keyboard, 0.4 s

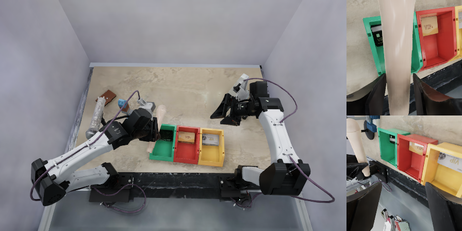R 203 742 395, -66 67 32, 71 71 -2, 71. L -82 793 339, 42 76 50, 91 -33 -27, 39. Camera 972, 0 88 48, 100 0 0

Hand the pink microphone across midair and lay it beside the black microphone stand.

R> f1 L> a47 f8 s2 i2 e3 j7 x4
